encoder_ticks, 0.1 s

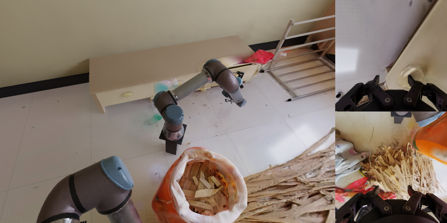R joints 45 -126 110 -95 -69 -42, 381 -444 731, 49 1 -87, -3 100 -1, 88. L joints 136 -17 70 -190 -67 11, 437 1197 187, 18 76 -63, -76 51 40, 87. Camera 139 -183 1349, -18 56 -81, 95 30 0
2566,610,3303,962,1257,1571,88,3599,1859,2848,-118,1287,2176,87

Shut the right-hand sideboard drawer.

2566,610,3303,962,1257,1571,88,3614,1867,2829,-109,1276,2187,87
